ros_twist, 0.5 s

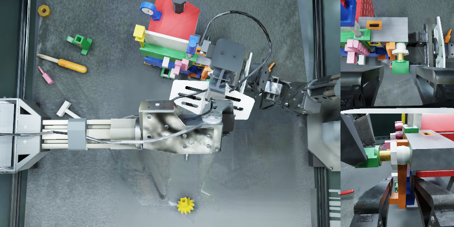R 149 -74 108, 26 96 -3, 96 -26 1, 25. L 106 -83 174, 50 -14 -86, -25 -97 1, 37. Camera 2 -2 719, 8 1 -100, -1 -100 -1

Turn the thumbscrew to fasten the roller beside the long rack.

right_twist: {linear: {x: -0.044, y: -0.089, z: 0.033}, angular: {x: 0.00, y: 0.00, z: 0.00}}
right_gripper: {position: 0.026}
left_twist: {linear: {x: -0.082, y: 0.098, z: 0.113}, angular: {x: 0.11, y: 0.06, z: -0.30}}
left_gripper: {position: 0.038}
